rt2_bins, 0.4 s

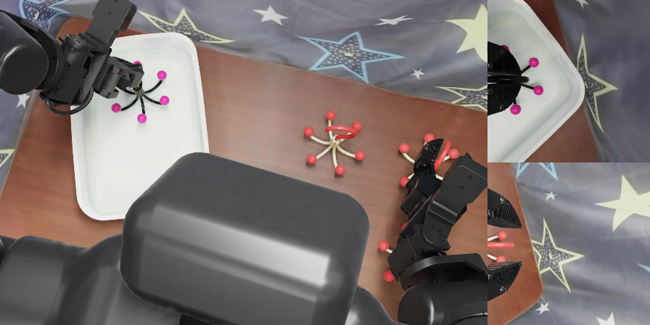R 348 -288 191, 79 -25 -56, -31 -95 0, 41. L 384 285 140, 38 -13 -91, -33 -94 0, 8. Camera 38 -6 1179, 21 5 -98, 23 -97 0

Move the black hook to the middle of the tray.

0 128 128 128 128 128 128 153 77 115 130 128 128 128 255
